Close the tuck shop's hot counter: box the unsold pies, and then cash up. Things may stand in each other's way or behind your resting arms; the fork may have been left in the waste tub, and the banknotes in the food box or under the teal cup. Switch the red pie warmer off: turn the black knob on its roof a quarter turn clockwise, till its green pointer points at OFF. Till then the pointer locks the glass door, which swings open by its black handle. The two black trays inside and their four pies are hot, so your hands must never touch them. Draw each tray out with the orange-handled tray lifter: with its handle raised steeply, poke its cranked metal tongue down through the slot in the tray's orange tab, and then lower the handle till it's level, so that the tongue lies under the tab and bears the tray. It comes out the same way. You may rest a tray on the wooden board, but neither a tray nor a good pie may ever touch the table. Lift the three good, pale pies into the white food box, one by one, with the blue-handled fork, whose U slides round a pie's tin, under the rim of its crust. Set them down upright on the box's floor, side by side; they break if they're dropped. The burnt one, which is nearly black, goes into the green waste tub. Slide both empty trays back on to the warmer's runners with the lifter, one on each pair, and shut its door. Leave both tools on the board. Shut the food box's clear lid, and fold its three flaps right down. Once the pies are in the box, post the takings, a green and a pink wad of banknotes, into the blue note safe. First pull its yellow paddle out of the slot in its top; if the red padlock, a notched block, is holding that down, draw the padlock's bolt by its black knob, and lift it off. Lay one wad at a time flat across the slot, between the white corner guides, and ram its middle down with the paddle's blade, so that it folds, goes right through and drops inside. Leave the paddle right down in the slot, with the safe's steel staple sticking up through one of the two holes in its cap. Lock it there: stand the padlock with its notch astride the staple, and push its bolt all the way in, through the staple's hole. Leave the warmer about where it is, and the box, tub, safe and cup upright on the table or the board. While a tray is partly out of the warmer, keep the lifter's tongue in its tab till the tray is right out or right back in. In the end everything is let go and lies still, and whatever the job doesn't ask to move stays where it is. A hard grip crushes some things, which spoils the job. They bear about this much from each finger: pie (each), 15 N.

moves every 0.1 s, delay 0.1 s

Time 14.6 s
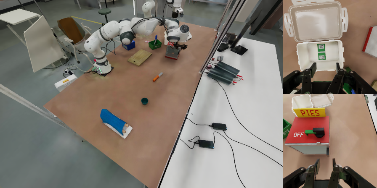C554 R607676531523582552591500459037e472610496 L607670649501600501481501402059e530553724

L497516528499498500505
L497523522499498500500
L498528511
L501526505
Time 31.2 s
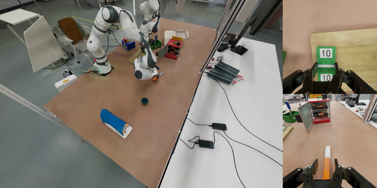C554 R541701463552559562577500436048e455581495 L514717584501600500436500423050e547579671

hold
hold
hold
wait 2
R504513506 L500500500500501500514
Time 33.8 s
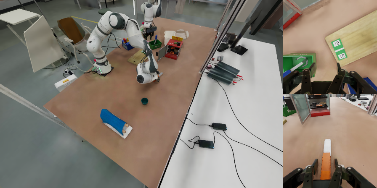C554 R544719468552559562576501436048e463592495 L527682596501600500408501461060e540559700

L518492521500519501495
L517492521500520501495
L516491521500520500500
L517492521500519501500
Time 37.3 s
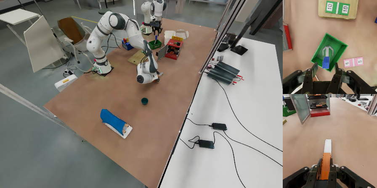C554 R544719469552559562576501436024e463592495 L553685624499600500415499553050e524554721

R500485499500501500476 L501515499
R499470500500500500476 L501506498
R499467501 L501499498
R498468501 L500499499500500499460
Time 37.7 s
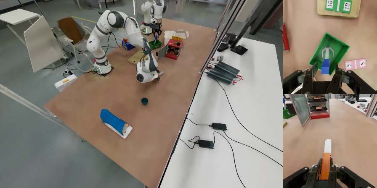C554 R544710468553558562576500435024e460588496 L553689623499600500415500553050e527554718

R498471501 L501500500500500499460
R499472501 L501500500500500499460
R499482501 L501500500500500500463
R497499501 L501500500500500500472
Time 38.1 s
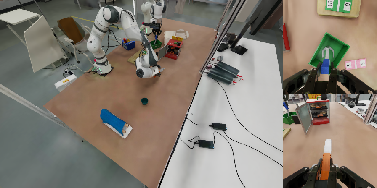C554 R544701468552559562576500435024e456582497 L553689624500600500415500553021e527554718

R499504501 L500500499500500500479
R502498501 L500500499500500500479
R501497500 L500485499500500500479
L500470500
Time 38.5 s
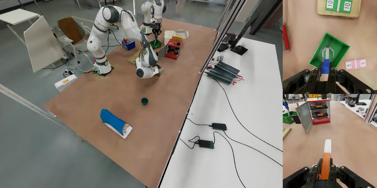C554 R544702468552559562576500435024e456582497 L553688623500600500415500553021e525554720

L499462501
L497469502
L498480501
L499489500
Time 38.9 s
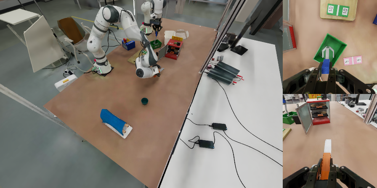C554 R544702468552559562576501435024e456581497 L553675623501600500415501553021e519554725

L499489500
L498489500
L499487500
L498489501
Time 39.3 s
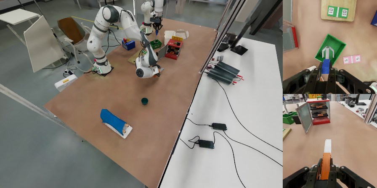C554 R544702468552559562576501435024e455581497 L553671623501600500415501553021e518554727

L498492501
L499492501
L498491500
L498491500
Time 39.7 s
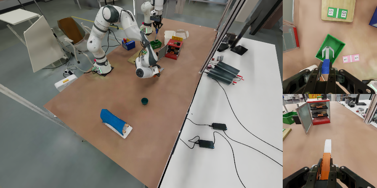C554 R544702468552559562576501435024e455581497 L553668623501600500415501553021e517554729

L498494500
L499497501
hold
hold
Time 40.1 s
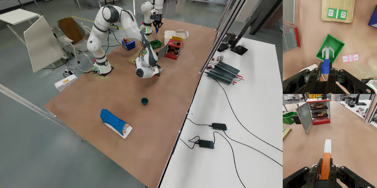C554 R544702468552559562576501435024e455581497 L553667623500600500415500553021e516554729

hold
hold
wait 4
R510499509499498500490e502502503
R534497534499493501490e508508509
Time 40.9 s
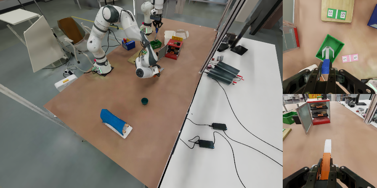C554 R544701469552559562577500436024e457583499 L553666624500600500415500553021e516554730

R563495569499486502490e515517516
R578494596498483502490e521526521
R573491604499484501490e520527520
R555486590500488500490e514522515
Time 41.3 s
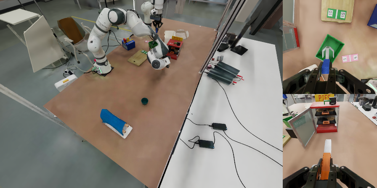C554 R572697506536560571589501455024e461588505 L553666624500600500415500553021e516554730

R534488557501493499490e509515507
R513497519e505508501
R501503498
R500501496
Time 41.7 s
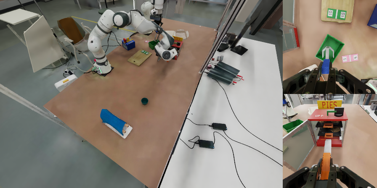C554 R580695519532560574592500460024e464593508 L553666624500600500415500553021e516554730

R502500501
R502500502
R502501500
hold
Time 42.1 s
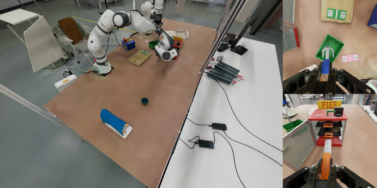C554 R581694519532559574592500460024e464593508 L553666624500600500415500553021e516554730

hold
hold
hold
hold
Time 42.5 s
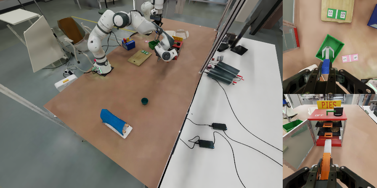C554 R581694520532559574592500460024e464592509 L553666624500600500415500553021e516554730

hold
R502495506493500503490
R504490511487500506490
R505484517482501508490
R503485516483501508490
R501489509484501508490
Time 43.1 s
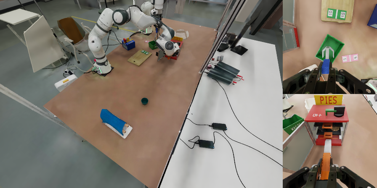C554 R583690525526576560591500459024e462590516 L553666624500600500415500553021e516554730

R502488509484501508490
R504487511484501508490
R504488513483501508490
R504489510483501508490
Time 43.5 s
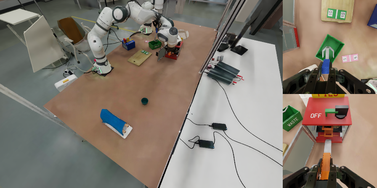C554 R585685531517589541591502458024e461591524 L553666624500600500415500553021e516554730

R504487509483501508490
R504486511484501508490
R505486511484501508490
R504491507489500505490
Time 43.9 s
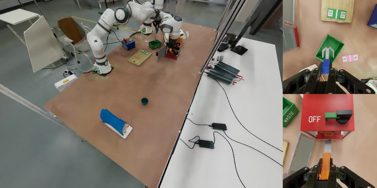C554 R586680536507598520590502457024e463597529 L553666624500600500415500553021e516554730

R504495505494500503490
R503498501497501501490
R502497503497501501490
R502496506497500501490
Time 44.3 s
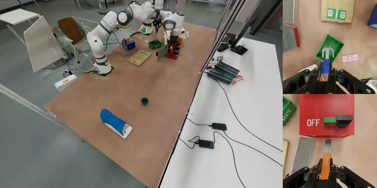C554 R588678538504599515590502457024e465602529 L553666624500600500415500553021e516554730

R501497503497500501490
R501498499
R500499498
hold
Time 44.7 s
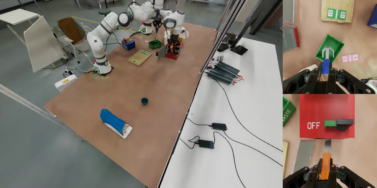C554 R588678539504599513590502457024e466604529 L553666624500600500415500553021e516554730

hold
hold
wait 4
R502503504
R503507508
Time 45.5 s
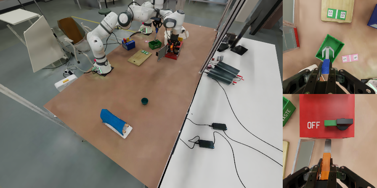C554 R588678539503599512590502456024e467605529 L553666624500600500415500553021e516554730

R505510511
R506510510
R506508508
R504507507
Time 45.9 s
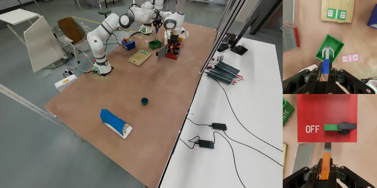C554 R590681543503599511590502457024e468608529 L553666624500600500415500553021e516554730

R504508507
R504508507
R504509507
R504508507
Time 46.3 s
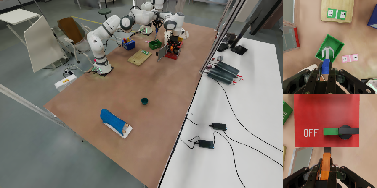C554 R591685545503599512590502457024e469612529 L553666624500600500415500553021e516554730

R503509504502501499490
R502510502504501498490
R500508497507500497490
R497506496510499496490
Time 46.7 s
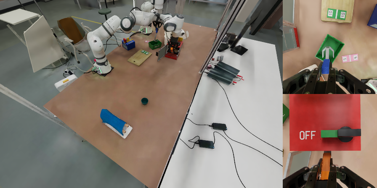C554 R592688546506599516590502456024e469611529 L553666624500600500415500553021e516554730

R496506493512500494490
R495508493513500493490
R494510494515500493490
R495511495516500493490
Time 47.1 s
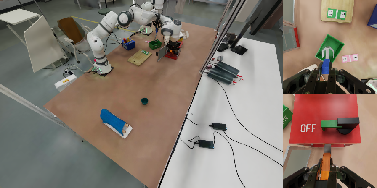C554 R590691544514593533590502456024e465602529 L553666624500600500415500553021e516554730

R497512492517500492490
R497512494518500491490
R497513496518500491490
R498511495516500492490
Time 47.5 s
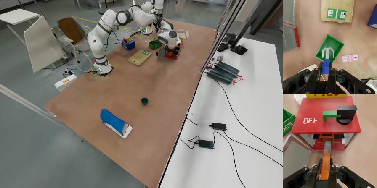C554 R589696541525580554590502457024e464597524 L553666624500600500415500553021e516554730

R499507498510500495490
R500505500508500495490
R499505502508500496490
R499507498510500496490
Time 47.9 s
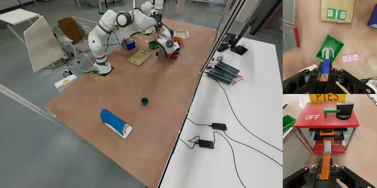C554 R588699540530570564590501457024e465597519 L553666624500600500415500553021e516554730

R500505497507500496490
R501504500507500496490
R500506502507501496490
R501506500507500497490
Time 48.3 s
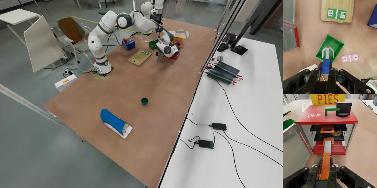C554 R588701540533562571590501457024e467598516 L553666624500600500415500553021e516554730

R501503498504500498490
R502499501
R501499503
hold
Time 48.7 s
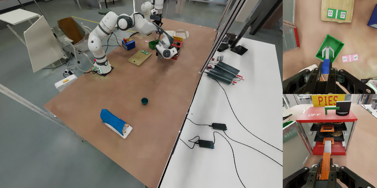C554 R588702539534559573591501458024e467599514 L553666624500600500415500553021e516554730

hold
hold
hold
hold
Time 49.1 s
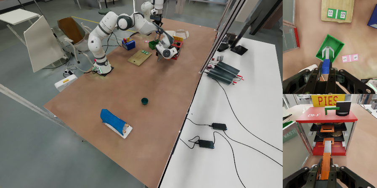C554 R588702539534559573590501457024e467599514 L553666624500600500415500553021e515555731

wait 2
R499498497 L500485500
R498497494 L500470500
R497496492 L499459500
R497497495 L499475500
R495498492 L500479500
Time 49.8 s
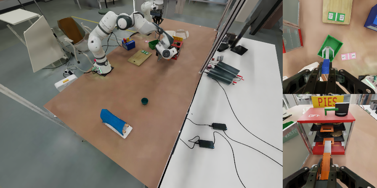C554 R587701537535559573590500457024e467597513 L553654624500600500415500553021e513555734

R492499487 L500473500
R490499481 L500460499
R493498487 L499473500
R494499489 L501478499500498500490
